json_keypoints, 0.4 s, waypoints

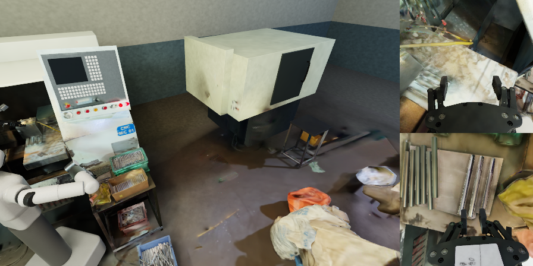R 441 -185 113, 45 -10 -89, -53 -83 -17, 18. L 462 329 538, 78 -21 -58, -26 -96 0, 68. Camera -393 -1307 1383, 77 21 -60, 26 -97 0
{"right": {"points": [387.6, -172.4, 219.3, 451.5, -168.6, 116.0, 431.2, -200.5, 109.3]}, "left": {"points": [367.9, 354.8, 608.1, 450.1, 286.3, 538.0, 473.5, 371.7, 538.0]}}

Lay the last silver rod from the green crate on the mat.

{"right": {"points": [433.2, -213.7, 270.1, 496.9, -190.0, 169.4, 492.8, -226.8, 165.1]}, "left": {"points": [367.9, 354.8, 608.3, 450.2, 286.3, 538.2, 473.6, 371.7, 538.2]}}
